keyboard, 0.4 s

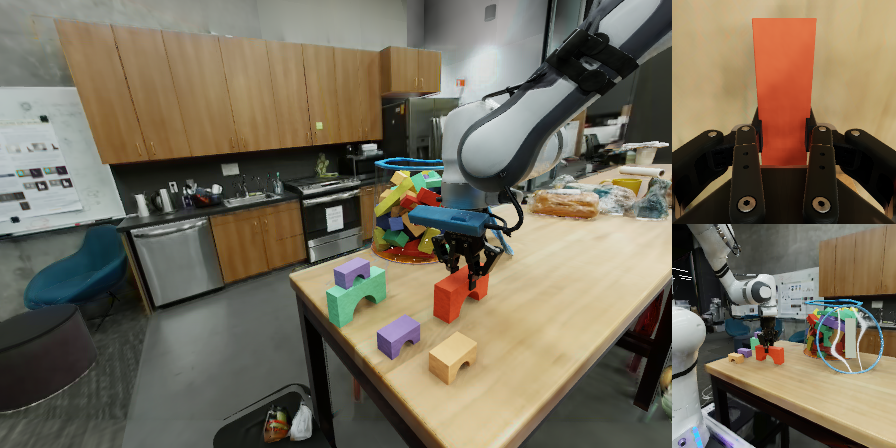R 242 299 492, 1 100 -2, 58 -2 -82, 35. Camera 364, -3 29 96, 100 9 0

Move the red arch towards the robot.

> a1 r1 w1 x35
